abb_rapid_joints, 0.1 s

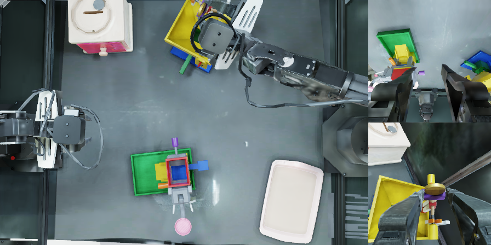R joints -23 -3 22 -74 21 46, 270 -28 262, 65 64 -42, 74 -38 56, 29. L joints 4 -43 44 -1 61 4, 19 235 222, 1 -49 -87, 100 1 1, 36. Camera 6 -4 876, 5 3 -100, 1 -100 -3
T_ROB_R: MoveAbsJ [-23.2,-2.7,22.4,-74.3,21.4,45.9], vmax, fine, tool0;
T_ROB_R: g_MoveTo 29.0;
T_ROB_L: MoveAbsJ [4.4,-43.3,43.7,-0.6,60.5,3.5], vmax, fine, tool0;
T_ROB_L: g_MoveTo 36.4;

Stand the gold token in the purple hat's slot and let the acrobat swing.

T_ROB_R: MoveAbsJ [-23.3,-2.4,22.2,-73.8,21.5,45.6], vmax, fine, tool0;
T_ROB_R: g_MoveTo 0.0;
T_ROB_L: g_MoveTo 37.0;
